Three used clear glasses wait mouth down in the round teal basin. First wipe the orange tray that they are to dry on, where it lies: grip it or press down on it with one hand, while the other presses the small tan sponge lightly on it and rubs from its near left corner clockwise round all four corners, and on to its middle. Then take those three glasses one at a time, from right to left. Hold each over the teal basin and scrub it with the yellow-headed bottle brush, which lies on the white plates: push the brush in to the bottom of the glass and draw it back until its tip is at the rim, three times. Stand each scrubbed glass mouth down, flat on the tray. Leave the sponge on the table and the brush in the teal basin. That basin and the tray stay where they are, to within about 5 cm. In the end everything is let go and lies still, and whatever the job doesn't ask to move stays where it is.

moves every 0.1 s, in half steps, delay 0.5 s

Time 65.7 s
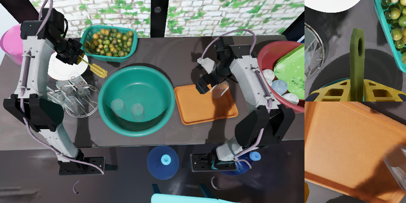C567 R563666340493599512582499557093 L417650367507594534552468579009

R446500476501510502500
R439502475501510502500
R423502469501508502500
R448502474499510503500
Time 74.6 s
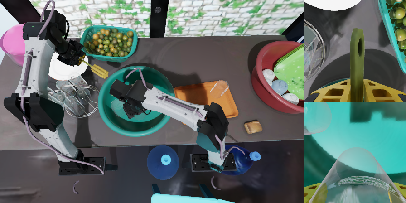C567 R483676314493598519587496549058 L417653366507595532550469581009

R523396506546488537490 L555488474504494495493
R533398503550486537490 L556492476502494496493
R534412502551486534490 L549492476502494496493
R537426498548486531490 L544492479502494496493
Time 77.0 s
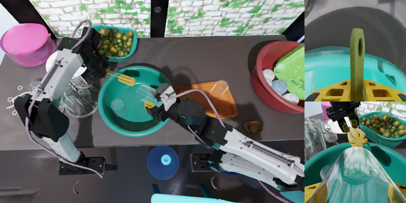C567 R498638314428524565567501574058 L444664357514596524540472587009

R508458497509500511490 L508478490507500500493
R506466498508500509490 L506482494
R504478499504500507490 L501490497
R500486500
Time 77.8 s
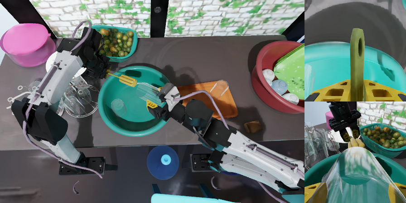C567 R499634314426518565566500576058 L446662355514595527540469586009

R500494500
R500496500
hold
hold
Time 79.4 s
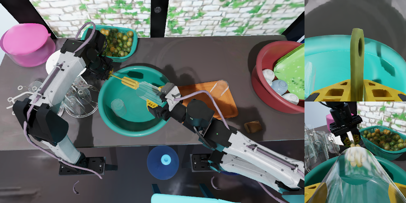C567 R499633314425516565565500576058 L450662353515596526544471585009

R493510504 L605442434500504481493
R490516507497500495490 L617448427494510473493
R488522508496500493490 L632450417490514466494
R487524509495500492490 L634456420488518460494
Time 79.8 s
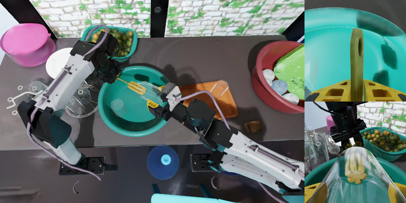C567 R499632313425515565565500576058 L456660349509596526549473583008

R485528510495500492490 L635468422482522454494
R484534508493500490490 L634478423479526449494
R482536509493500490490 L635480424478528448495
R482536509493500490490 L636480423476530449495
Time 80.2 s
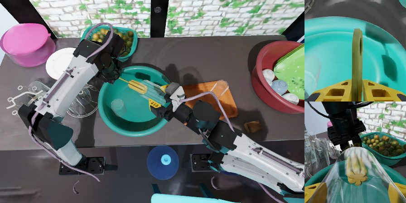C567 R501629312425511565565501576058 L455654347494594533546473585007

R482536509493498490490 L634480423476530449495
R481536508493498490490 L635480424476530449495
R481536508493498490490 L635482424478530448495
R481536508493498490490 L635482424478530448495
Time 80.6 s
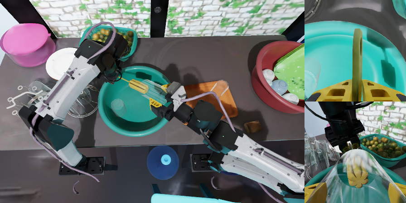C567 R501628313425510566566501575058 L455652347489593536544472585006

R481538508493498490490 L634482423476530449495
R481538508493498490490 L634482423476530449495
R481538508493498490490 L634482423476530449495
R481538508493498490490 L634482423476530449495
R481538508493498490490 L500500500500500500495
R481538508493498490490
R483536506493498490490 L508500495
R488530503495498492490 L518502491496504493495
R493522500496498493490 L522502490495504489495
R494516499497498495490 L524502489494506487495
R496514498 L524504489494506487495
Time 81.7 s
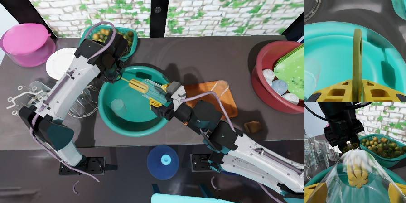C567 R501628313425510566566501575058 L455651347487592537544472585006

R497514499 L524504489494506487495
R497512499 L524502489494504487495
R497512499 L524502489494504487495
R496512498 L519506492493506485495
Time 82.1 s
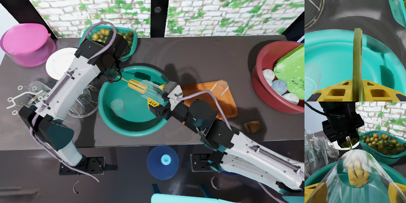C567 R500630314426513566566500575058 L453651348484591538544472585006

R496510498 L517510496491506482496
R497510499 L506520506487508473496
R499508498 L497526514485510467496
R498504497 L488528518484510465496
R502498496 L478522517489508472496
R507486496 L470516520492506481496
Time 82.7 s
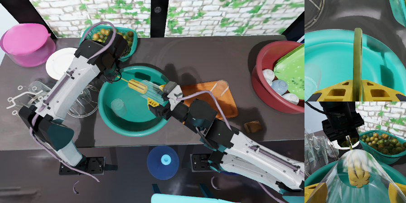C567 R499631314426513566566500575058 L453652348485592537544472586006

R506488498 L464508518499500491496
R507490500 L459504524501496494496
R506494501 L454506525501494497496
R506496501 L450508525501494497496
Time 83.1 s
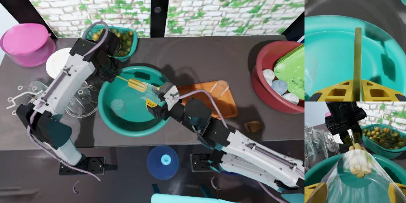C567 R498634314426518564565500576058 L455656349504595530543472586005

R504500502 L449512528499492498496
L449514528499492498497
L453516526498494501497
L461518521499496506497
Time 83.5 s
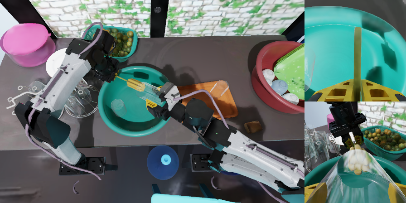C567 R498633314425517564565500576058 L456658349515596525544471585005

L464520518499496510497
L464520518500496512497
L463520520500494512497
L462520518499494513497
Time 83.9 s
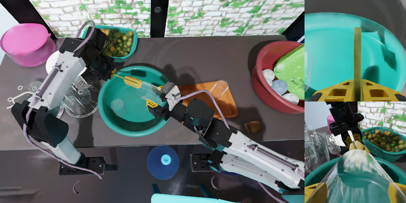C567 R498632314425516564565500576058 L453658351522595524541469586005

L462522518500494514497
L467520515499496513497
L476520511498496511497
L484516508498498508497
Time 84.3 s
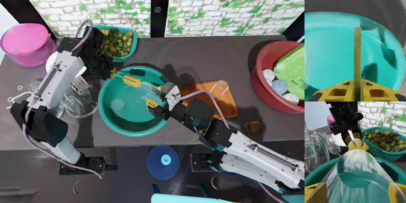C567 R498633314425516564565500576058 L453658351525594524541468585004

L492510505499498506497
L497504502
hold
hold
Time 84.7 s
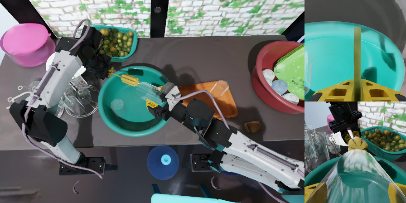C567 R498633314425516564565500576058 L450659353522594525540468586004

hold
hold
L518508491501506502497
L536516482499510503497
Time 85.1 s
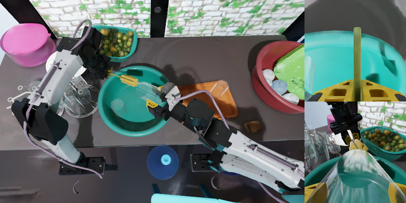C567 R498633314425516564565500576058 L449660354519595524541470586004

L554514470499516503497
L574502464501522502497
L561494470502518499497
L542492477502514499497
L534468468502500499497
L541446452502492499497
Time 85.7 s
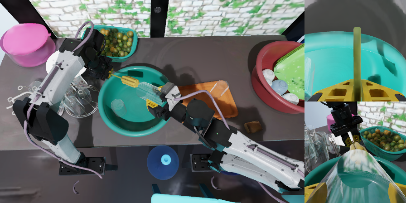C567 R499633314425516564565500576058 L450663353518595523543471586004

L557432441503492498497
R499492498 L578420437507498493497
R497490499 L566424448512498492497
R500490500 L552432455510496493497
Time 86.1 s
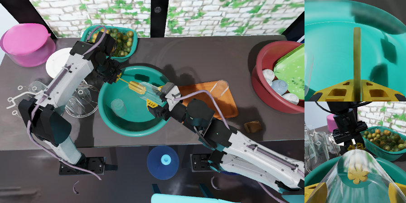C567 R499633314425516564565500576058 L459664349519596521550472582004

R498490501 L545436456508496495497
R497490499 L536444467508496495497
R499492498 L526452478510498493497
R499492498 L492474503508496495497
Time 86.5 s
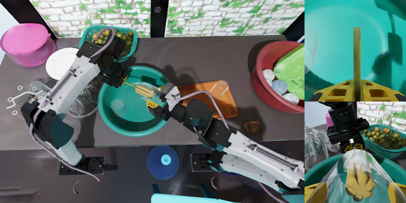C567 R499634314426517564565500576058 L467659341517597518550475583004

R499492498 L468490523508498495497
R499492498 L468492521507498496497
R500492500 L451504527
R500494500 L449512531
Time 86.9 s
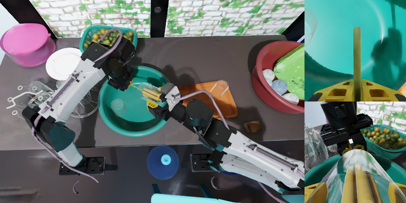C567 R499634314426517565566500576058 L473654336517597519549475583004

R500494500 L441520538503504498497
R500494500 L457514526502506496497
R500494500 L461516525502508496497
R500494500 L462524530499508496497
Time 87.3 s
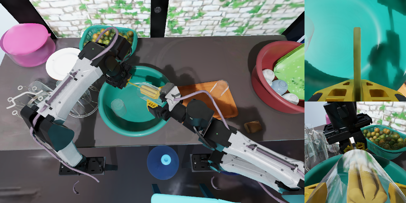C567 R499634314426517565566500575058 L470655340518596521547473584004

R500496500 L466522525498508497497
L480520513496506498497
L497514502498508497497
L526492481499506496497
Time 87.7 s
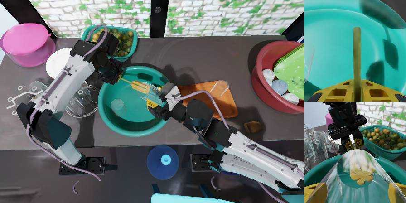C567 R499634314426517565566500575058 L460659347517596524546471584004

L546476461498504497497
L548470457
L563456450
L561440451506498494497
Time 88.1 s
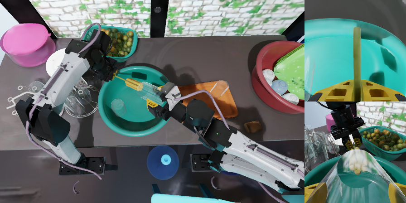C567 R499633314426516565566500575058 L454662352517596524546471584004

L568428444508500495497
L556432454510500493497
L556432454510498493497
L554434451509498496496
